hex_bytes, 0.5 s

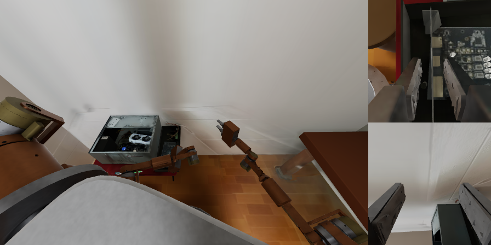R 210 642 552, -46 10 88, 8 99 -7, 44. L -149 849 368, -58 82 4, 8 0 100, 17. Base. Head 23 49. Camera 919, -3 75 67, 100 4 0

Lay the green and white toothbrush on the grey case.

80080080080080080079E89374D6EC77D7F98A0B59800800800800800
